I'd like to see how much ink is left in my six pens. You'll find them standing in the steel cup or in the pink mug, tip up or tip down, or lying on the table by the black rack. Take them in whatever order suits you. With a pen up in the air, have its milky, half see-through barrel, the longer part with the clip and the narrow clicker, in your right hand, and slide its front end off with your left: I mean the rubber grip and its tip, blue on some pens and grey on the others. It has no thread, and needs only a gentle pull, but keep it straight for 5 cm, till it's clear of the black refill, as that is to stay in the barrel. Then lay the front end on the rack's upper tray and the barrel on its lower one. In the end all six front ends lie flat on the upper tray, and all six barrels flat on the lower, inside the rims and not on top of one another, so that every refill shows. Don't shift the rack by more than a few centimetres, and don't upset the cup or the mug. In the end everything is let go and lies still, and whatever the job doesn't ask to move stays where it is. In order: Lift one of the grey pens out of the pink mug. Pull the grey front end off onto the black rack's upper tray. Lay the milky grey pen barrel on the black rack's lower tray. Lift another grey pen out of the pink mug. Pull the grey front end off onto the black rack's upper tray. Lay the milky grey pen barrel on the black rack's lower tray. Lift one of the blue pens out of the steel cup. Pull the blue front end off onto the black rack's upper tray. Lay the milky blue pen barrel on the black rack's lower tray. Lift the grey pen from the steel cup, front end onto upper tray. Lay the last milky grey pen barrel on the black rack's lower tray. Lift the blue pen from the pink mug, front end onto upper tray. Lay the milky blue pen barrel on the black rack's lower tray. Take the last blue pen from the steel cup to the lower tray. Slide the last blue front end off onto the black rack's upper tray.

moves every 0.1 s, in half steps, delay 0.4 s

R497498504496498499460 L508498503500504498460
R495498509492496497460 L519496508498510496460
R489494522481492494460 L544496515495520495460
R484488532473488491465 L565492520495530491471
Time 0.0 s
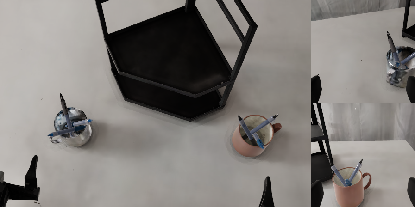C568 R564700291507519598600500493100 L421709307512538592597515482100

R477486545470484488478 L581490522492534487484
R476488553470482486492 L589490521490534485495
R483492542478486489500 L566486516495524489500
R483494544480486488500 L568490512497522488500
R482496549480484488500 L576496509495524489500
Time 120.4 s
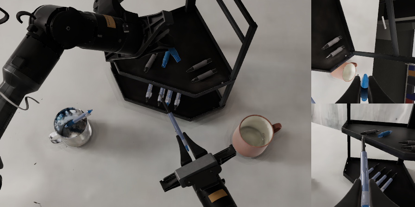C568 R510708316462521590591490541010 L505663346575563523564423502011

R504558548486544502491 L538562534474464505490
R504546550489544507491 L535562540476462505491
R506542548491546509491 L534562544480460504490
R508538545494544513491 L530562549485460506490
R511536543494544513491 L527562553489460505490
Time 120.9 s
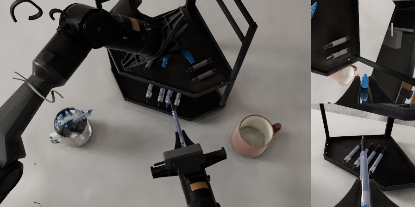C568 R510723323484534593598492520010 L512672349569569523564427526011

R514530547496538515491 L519558558495460507490
R516526550496534513491 L514554561501462508491
R517518556497522508491 L509546559507466509490
R513514557499510504491 L505536554509472509490
R507510541 L505524538509482507490
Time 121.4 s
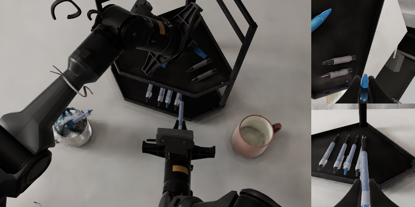C568 R511732332512539591599499488010 L518685358559575530556435552011

R502508536 L505524528507488505490
R496506535 L509526521504494503491
R494504533498494502491 L510526517504496501491
R495504529 L512526513
R495506525 L511524511
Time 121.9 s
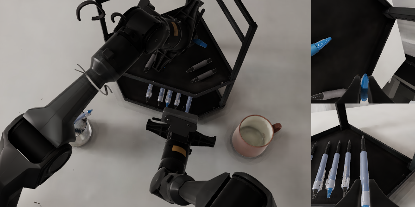C568 R516735342524541588596503473010 L518692368547577542549437560011

R495506523 L509528509
R492504519 L509530507
R492504517 L507532505
R492506515 L506534503
R492508515 L504532501
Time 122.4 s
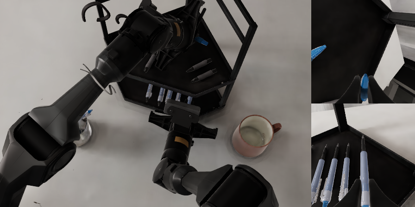C568 R517737347523542588596503473010 L519695371546577545548436560011

R491506511 L504526501
R491502509 L504518501
R489498507 L504512501
R489498505 L504512501
R491498505 L504512500
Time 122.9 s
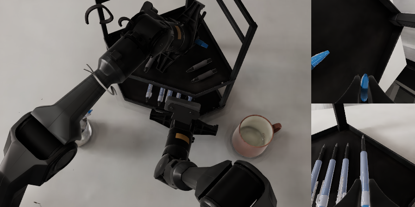C568 R518739350523542588596502473010 L520699371546577544548436560011

R491498505 L504510500
R493498505 L502508500
R494496503 L500506502
L500504502
hold
